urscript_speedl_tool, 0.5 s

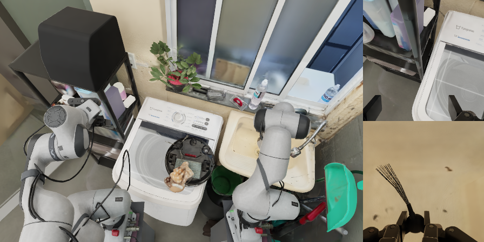R 676 1365 615, 43 89 -17, -32 -3 -95, 25. L -387 844 516, -1 88 47, 100 1 2, 88. Camera 1438, 0 85 53, 100 -1 0

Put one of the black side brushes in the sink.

speedl(in_tool([0.001, -0.006, 0.056, 0.00, 0.00, 0.00]), a=5) # right
rq_move(255) # right
speedl(in_tool([0.000, 0.000, 0.000, 0.00, 0.00, 0.00]), a=5) # left
rq_move(1) # left
